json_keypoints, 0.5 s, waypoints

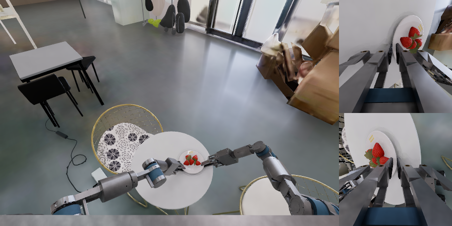R 528 -209 20, 18 55 -82, -26 -78 -58, 10. L 502 -73 21, 35 -45 -82, 51 -64 57, 9. Base. Camera 50 -1 940, 71 0 -71, 0 -100 -1
{"right": {"points": [506.4, -274.6, 118.3, 531.8, -197.0, 29.1, 523.9, -220.6, 11.5]}, "left": {"points": [460.0, -18.3, 119.0, 509.4, -82.2, 29.0, 494.3, -63.3, 12.2]}, "base": [0.0, 0.0, 0.000]}

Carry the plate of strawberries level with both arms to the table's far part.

{"right": {"points": [507.2, -274.2, 118.5, 531.5, -200.7, 26.3, 526.4, -216.2, 14.8]}, "left": {"points": [462.3, -17.7, 119.6, 508.9, -78.5, 26.7, 498.8, -65.6, 15.3]}}
